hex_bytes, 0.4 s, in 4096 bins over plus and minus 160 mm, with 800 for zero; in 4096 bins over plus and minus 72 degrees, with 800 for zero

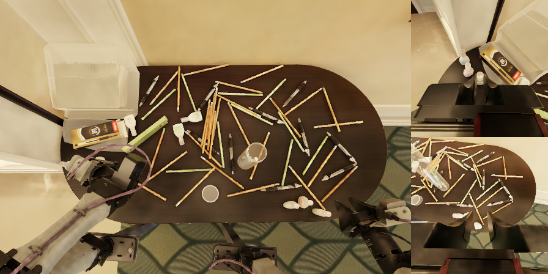R 386 653 -22, -18 44 88, 98 1 19, 37. L -364 734 99, -83 24 50, 49 -12 86, 16. Camera 822, 0 97 24, 100 0 0

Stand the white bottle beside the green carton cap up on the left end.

8008008008008008009297587EE81F81E7F4881FFF
